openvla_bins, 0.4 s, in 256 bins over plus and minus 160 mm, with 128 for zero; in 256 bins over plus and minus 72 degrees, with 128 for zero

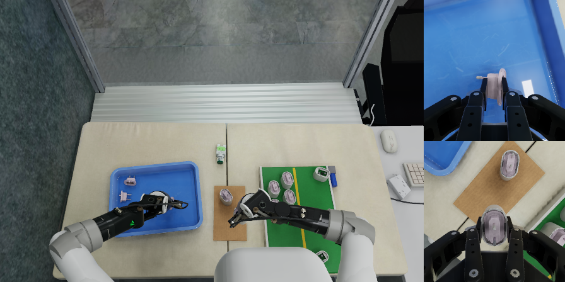R 97 245 1172, -13 35 93, 75 -57 33, 37. L -157 221 1266, 10 16 98, 98 13 -12, 19. Camera 1266, -1 -50 -87

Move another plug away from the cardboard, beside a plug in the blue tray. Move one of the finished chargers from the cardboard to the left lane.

208 109 105 131 133 137 62 84 140 119 124 108 95 16
